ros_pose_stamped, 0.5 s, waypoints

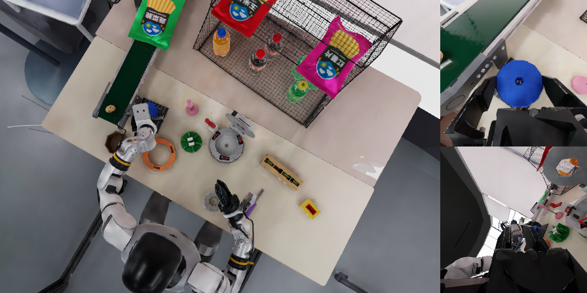R 245 -46 179, 53 80 30, 51 -1 -86, 19. L 351 297 56, 56 43 -71, 62 -79 0, 77. Camera 263 -42 1268, 8 4 -100, 47 -88 0
right_pose: {position: {x: 0.2455, y: -0.0463, z: 0.1791}, orientation: {x: -0.590, y: 0.042, z: -0.396, w: 0.703}}
right_gripper: {position: 0.0192}
left_pose: {position: {x: 0.3510, y: 0.2971, z: 0.0558}, orientation: {x: -0.874, y: -0.301, z: -0.361, w: 0.124}}
left_gripper: {position: 0.0769}

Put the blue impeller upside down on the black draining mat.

right_pose: {position: {x: 0.2455, y: -0.0464, z: 0.1791}, orientation: {x: -0.590, y: 0.042, z: -0.396, w: 0.703}}
right_gripper: {position: 0.0205}
left_pose: {position: {x: 0.3507, y: 0.2998, z: 0.0490}, orientation: {x: -0.872, y: -0.304, z: -0.363, w: 0.127}}
left_gripper: {position: 0.0360}
